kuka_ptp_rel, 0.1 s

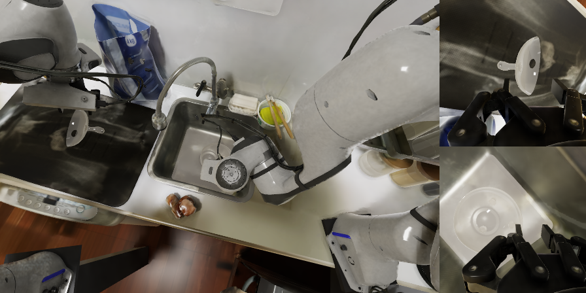R joints 46 31 8 -137 -64 158 -3, 263 -107 130, 24 -12 -96, -87 -46 -16, 40. L joints 0 6 -21 -133 25 126 -41, 460 367 331, -5 34 -94, -2 94 34, 70. Camera 73 2 885, 38 -10 -92, -12 -99 6

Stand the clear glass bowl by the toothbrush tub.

R: PTP_REL {A1 0.16, A2 0.12, A3 -0.04, A4 0.11, A5 -0.06, A6 -0.15, A7 0.08}
R: GRIP(39.8)
L: GRIP(69.9)
